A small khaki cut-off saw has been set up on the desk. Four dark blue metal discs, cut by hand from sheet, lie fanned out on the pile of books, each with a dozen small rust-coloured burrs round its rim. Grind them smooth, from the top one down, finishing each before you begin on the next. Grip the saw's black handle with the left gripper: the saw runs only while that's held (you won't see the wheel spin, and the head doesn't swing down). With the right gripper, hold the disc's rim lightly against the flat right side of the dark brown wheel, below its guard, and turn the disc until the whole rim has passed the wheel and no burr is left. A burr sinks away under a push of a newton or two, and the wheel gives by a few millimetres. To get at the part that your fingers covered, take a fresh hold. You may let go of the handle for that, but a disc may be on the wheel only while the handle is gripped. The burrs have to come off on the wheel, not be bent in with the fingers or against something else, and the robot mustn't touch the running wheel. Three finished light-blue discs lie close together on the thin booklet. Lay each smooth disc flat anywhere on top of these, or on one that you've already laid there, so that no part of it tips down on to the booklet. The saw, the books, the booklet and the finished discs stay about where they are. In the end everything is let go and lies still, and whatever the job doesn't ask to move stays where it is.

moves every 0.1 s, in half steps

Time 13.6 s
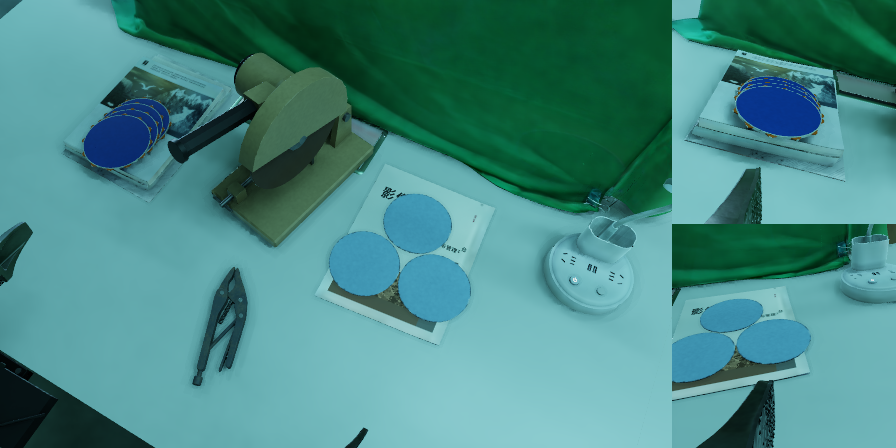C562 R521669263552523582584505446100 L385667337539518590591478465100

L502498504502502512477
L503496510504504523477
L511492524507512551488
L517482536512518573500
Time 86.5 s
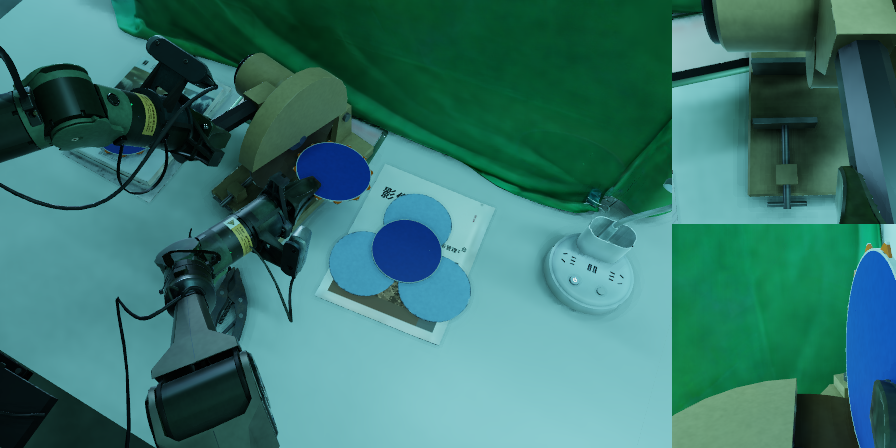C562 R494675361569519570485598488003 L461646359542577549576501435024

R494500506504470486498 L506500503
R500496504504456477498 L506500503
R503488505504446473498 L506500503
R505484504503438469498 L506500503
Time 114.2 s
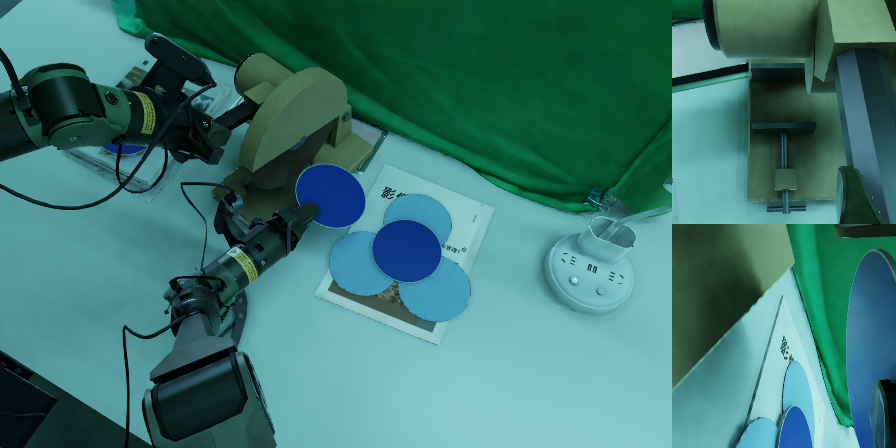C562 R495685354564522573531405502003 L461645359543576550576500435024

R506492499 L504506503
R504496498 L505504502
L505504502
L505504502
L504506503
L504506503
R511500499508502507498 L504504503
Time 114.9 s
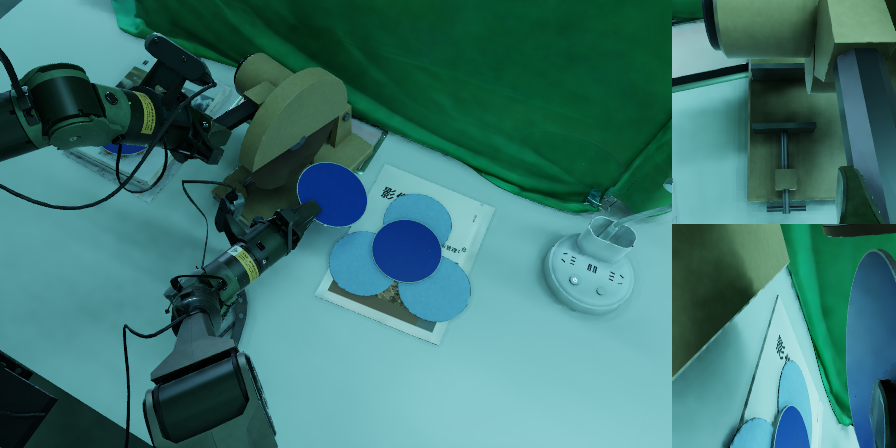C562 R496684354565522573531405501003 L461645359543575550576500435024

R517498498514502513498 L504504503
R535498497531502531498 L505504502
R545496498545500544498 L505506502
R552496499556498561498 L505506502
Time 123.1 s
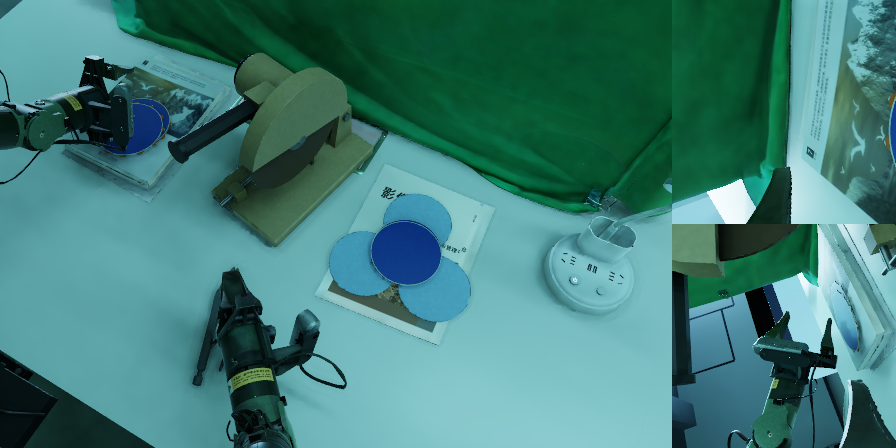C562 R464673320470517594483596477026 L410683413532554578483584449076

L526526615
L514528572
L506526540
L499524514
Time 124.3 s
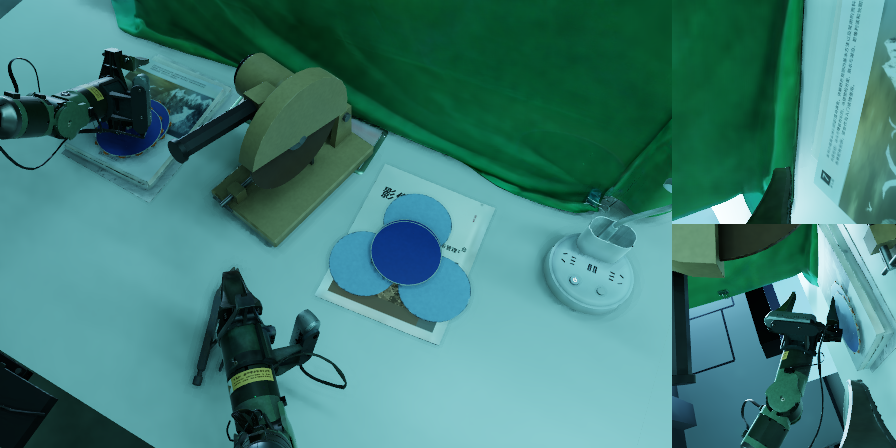C562 R464673320470517594483596477026 L411690422531552580484585450076

L486520458
L490518460
L490516460494502501500
L496502475494502501500
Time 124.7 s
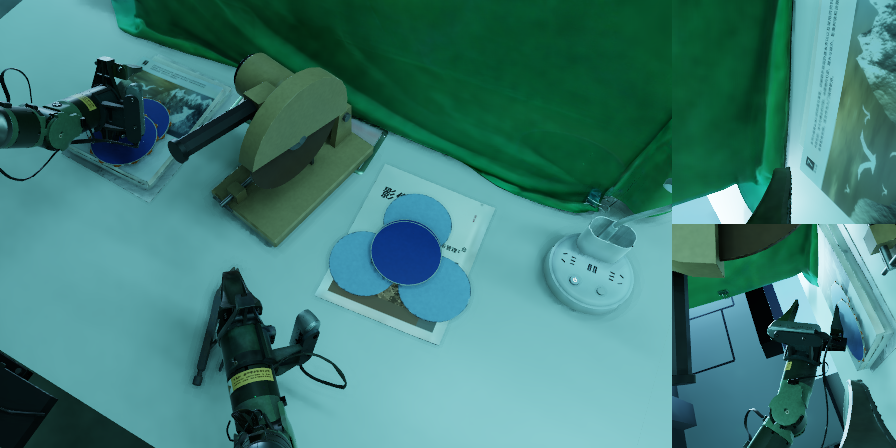C562 R464673320470517594483596477026 L410690417531551580485586451076

L500488491494502501500
L507492521495500503500
L512494548
L511510542
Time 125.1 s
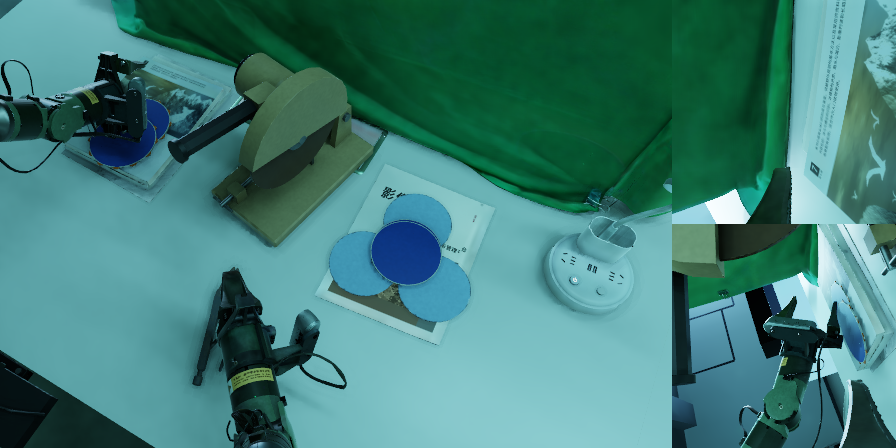C562 R464673320470517594483596477026 L411690421531554578484584449076

L505528522
L494524485
L487518459
L482518437
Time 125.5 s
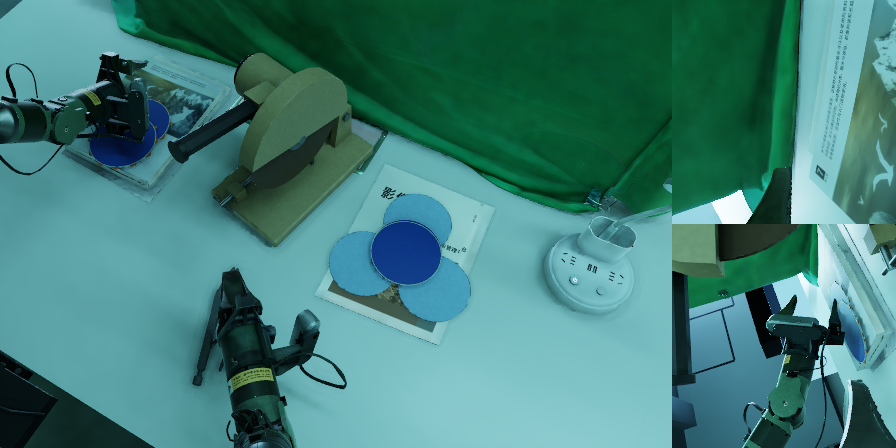C562 R464673320470517594483596477026 L411690421531551580484586451076

L479518427492502502500
L483518436492502502500
L487518448492502502500
L495504473494502501500
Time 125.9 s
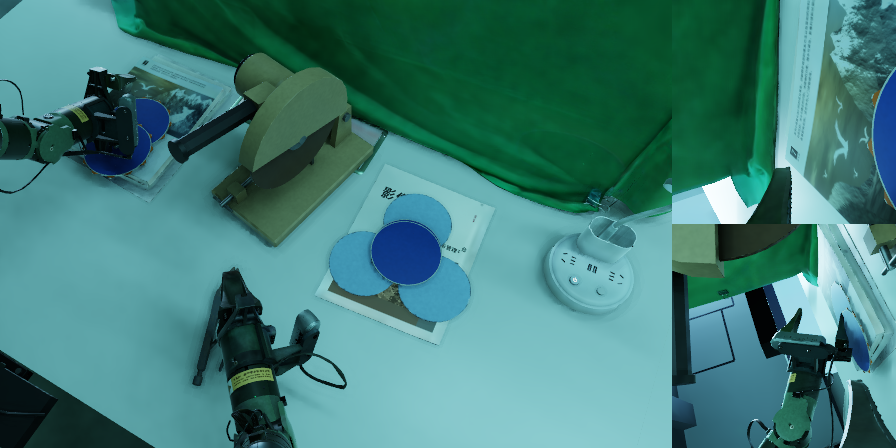C562 R464673320470517594483596477026 L408690412531551580485586451076

L501492490494502501500
L503484496494500501500
L501478497
L494468472498502501493
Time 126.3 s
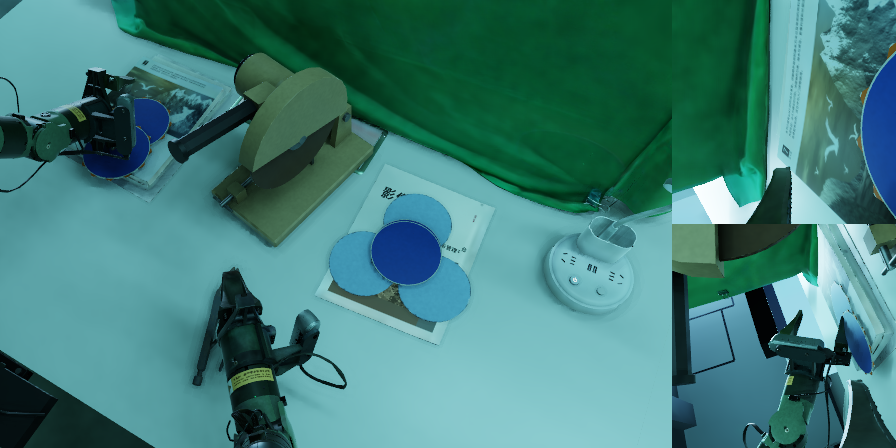C562 R464673320470517594483596477026 L407689410531554578484584448075

L485458444501502502493
L469468394
L456482357500502504500
L454502352502502504500
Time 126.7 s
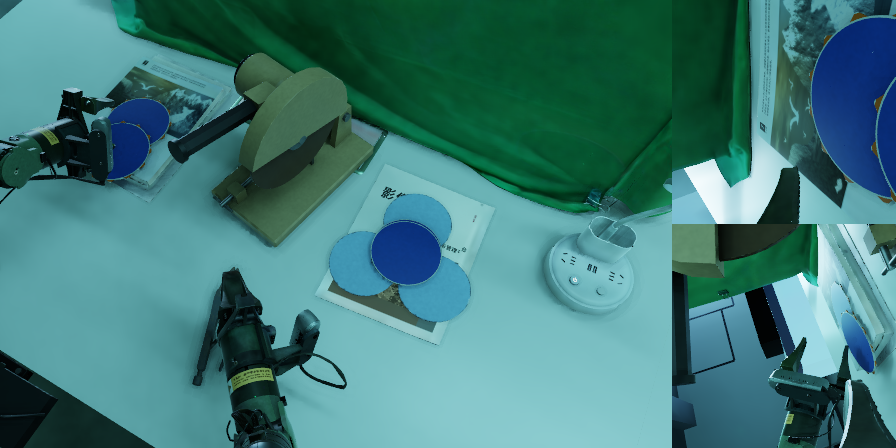C562 R464673320470517594483596477026 L402686392531556577482583447070

L456512365508502502500
L472524415515502499500
L488532457520502496500
L501522490521502493500
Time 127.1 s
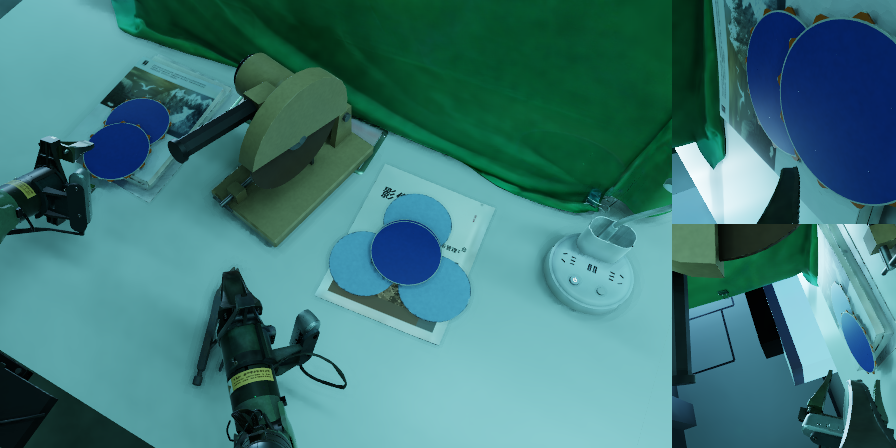C562 R464673320470517594483596477026 L396691377530552580481585451070

L508518502517502493500
L509506504511502494500
L508500502507502496500
L507496501
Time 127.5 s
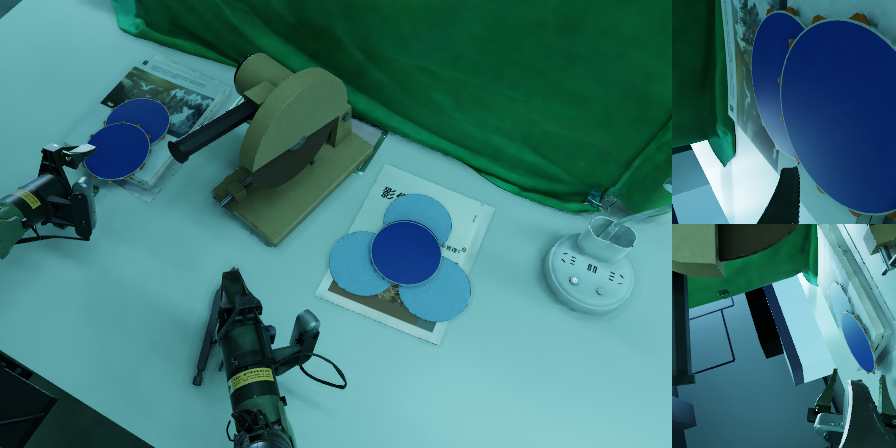C562 R464673320470517594483596477026 L397693378531547583482588456070

L506498499
L504498500
L504498498
L504498498
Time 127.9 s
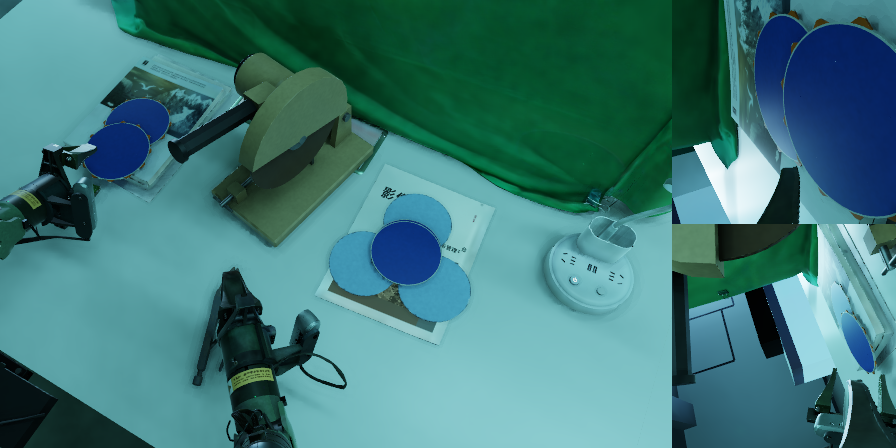C562 R464673320470517594483596477026 L397693378532547583483589457070

hold
hold
hold
L501502506
L501504511
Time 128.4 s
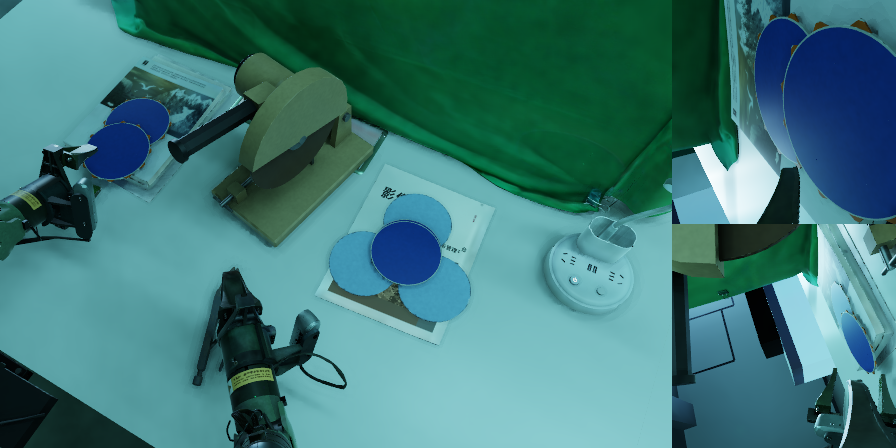C562 R464673320470517594483596477026 L397693377532547582483588457070

L505510522
L508510536
L511510544
L511510546502500499500
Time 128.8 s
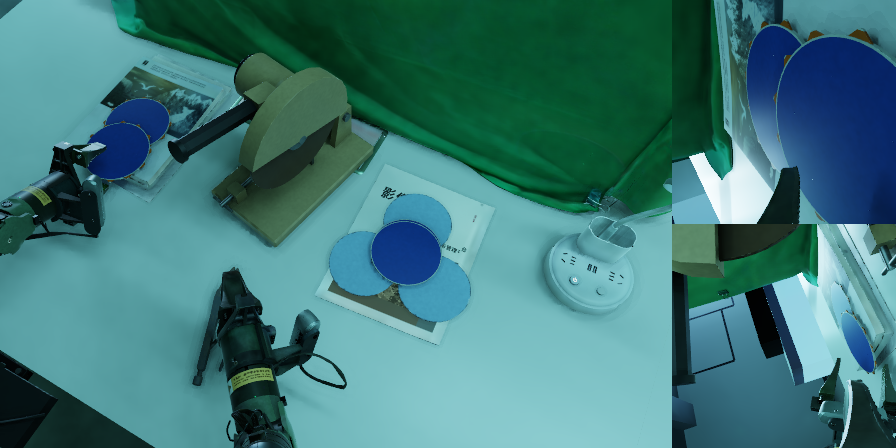C562 R464673320470517594483596477026 L399696381533548582482588456070

L508508536
L506506528
L501498518502500499494
L499492510502498499493
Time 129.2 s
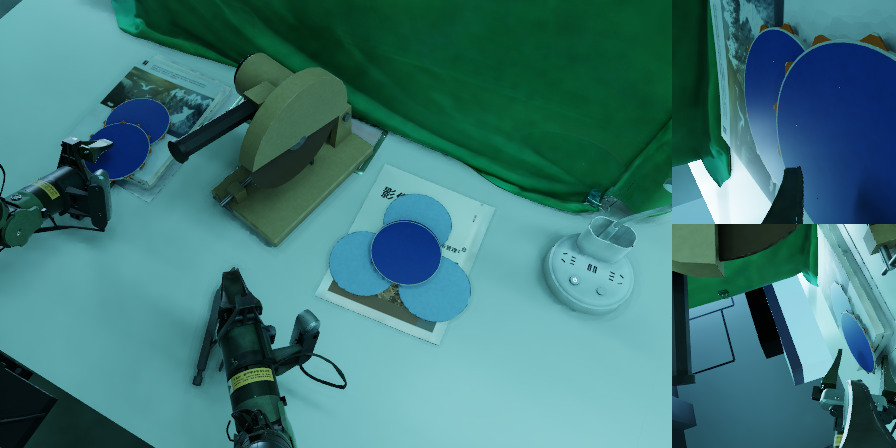C562 R464673320470517594483596477026 L400698384534548581482588456066

L497484506507498496485
L495478503510498497488
L494474501515498494478
L492472498517498493483
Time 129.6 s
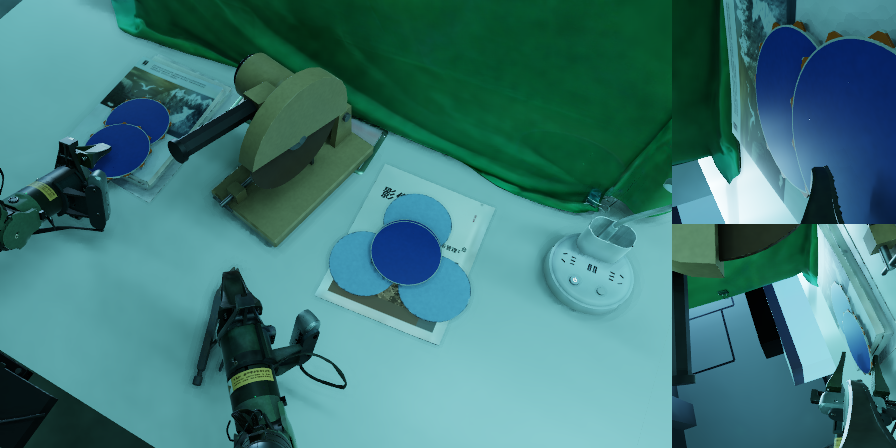C562 R464673320470517594483596477026 L400697384534545583483589459046

L494468501519498494475
L496468502519498494482
L496472505517498493479
L497476504517500493487
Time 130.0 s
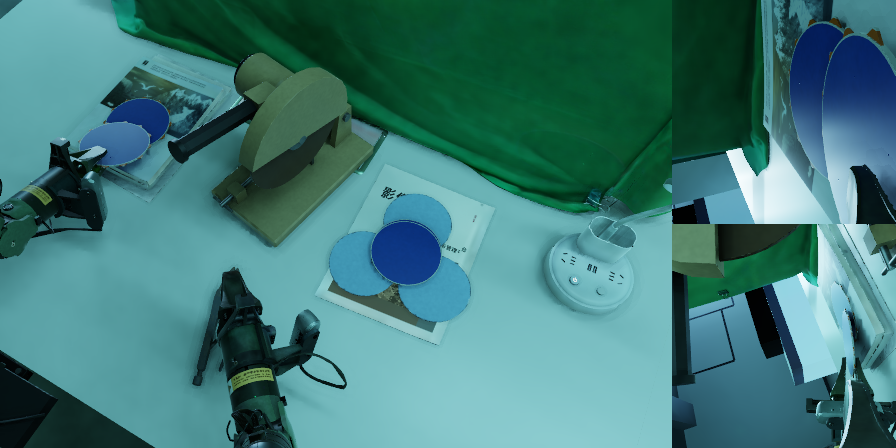C562 R464673320470517594483596477026 L400692384535535587486594467015

L497484504511500496486
L497490504508498498491
L496494505
L494494506
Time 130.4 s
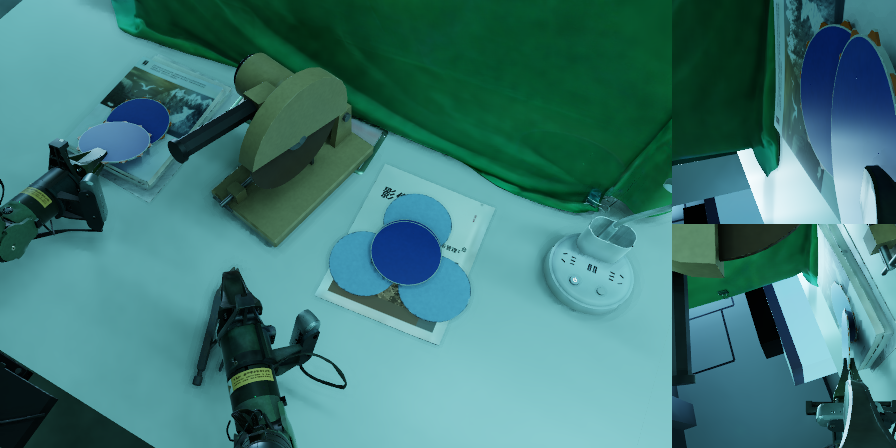C562 R464673320470517594483596477026 L400692384536532588488595471003

L496494505
L495484503
L496474500
L516460487501508497498
L536452474498516496498
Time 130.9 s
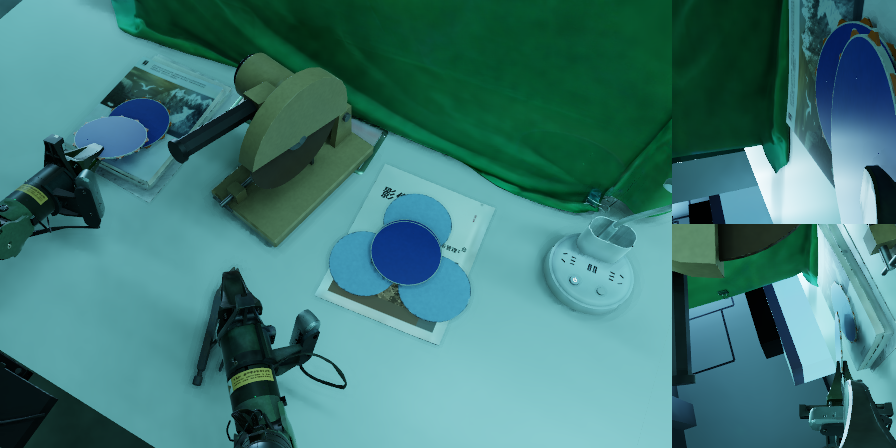C562 R464673320470517594483596477026 L400688384536530588489595472003

L580456450496534493498
L617464430494550489498
L643472406492562486498
L652476390492570486498
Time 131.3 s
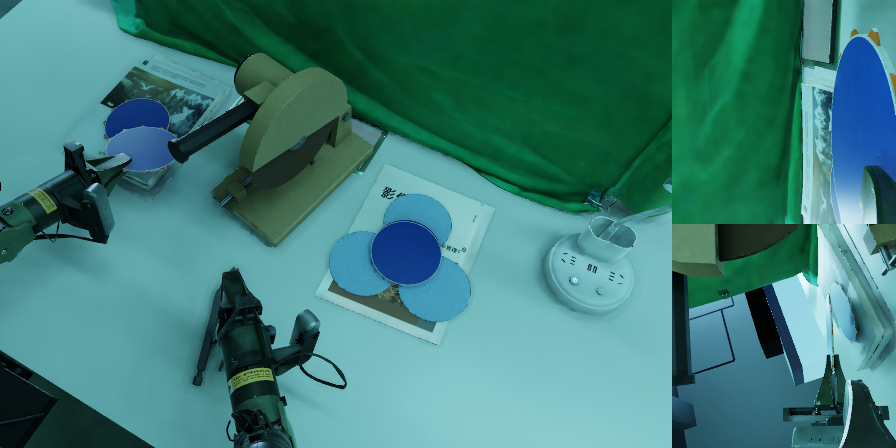C562 R464673320470517594483596477026 L419682372561529574487595473003

L648474374492572486498
L641470366492574486498
L622466368493568488498
L605466370494564489498
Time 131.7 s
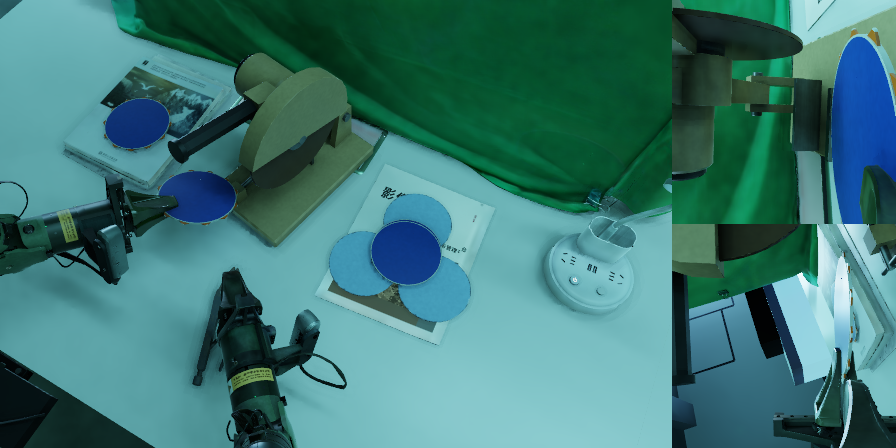C562 R464673320470517594483596477026 L441679350587527541483595473003

L573472401496548493498
L551478427498534496498
L527484462501518497498
L515486485502508499498
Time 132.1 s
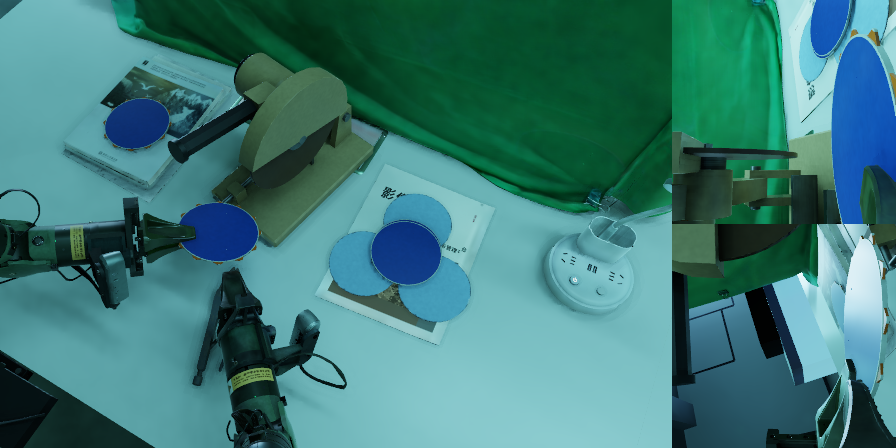C562 R464673320470517594483596477026 L448677339594526523480595474003

L507488501
L506488503
L506488503
L505488504
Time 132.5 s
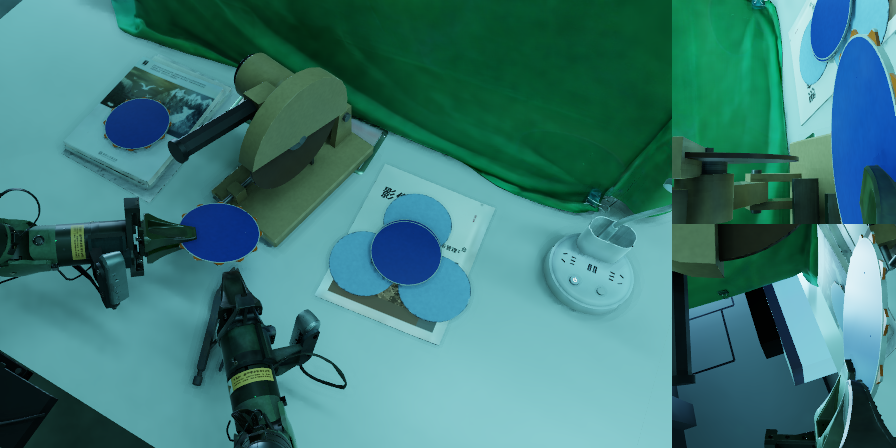C562 R464673320470517594483596477026 L449677339594526523480595475003

L504490503
L503494501
hold
hold
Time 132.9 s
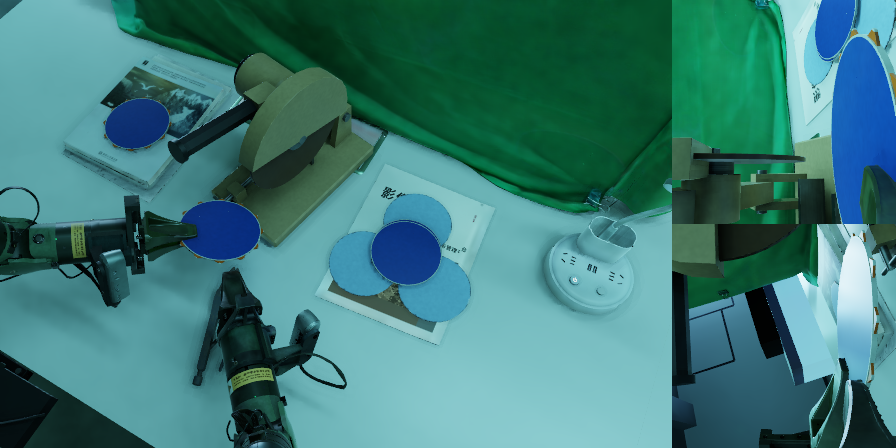C562 R464673320470517594483596477026 L449676339594525523481595476003

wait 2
R498502508
R497504515
R491504537
R484502554
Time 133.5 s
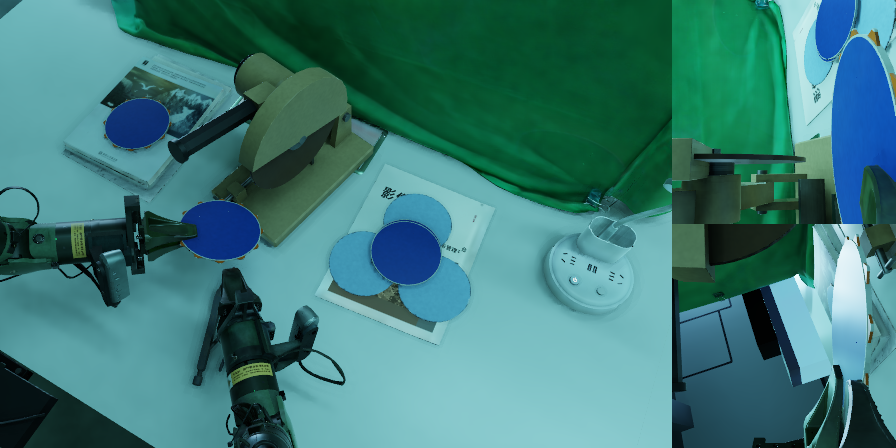C562 R463674323470518594483596476026 L449676339594525523481595476003

R483504561501500502500
R483510561
R487510548
R490508535
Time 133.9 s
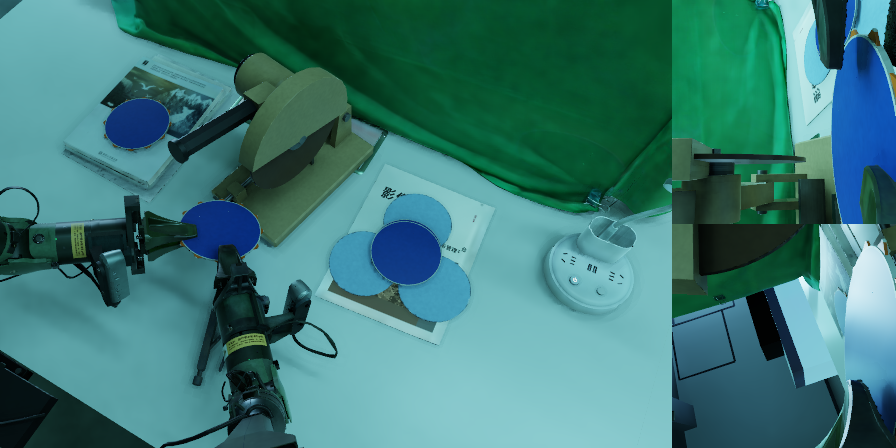C562 R461676331470517594482596477026 L449676339594525523481595476003

R494504519
R497500511
R498500505498500501473
R498498505498500501473
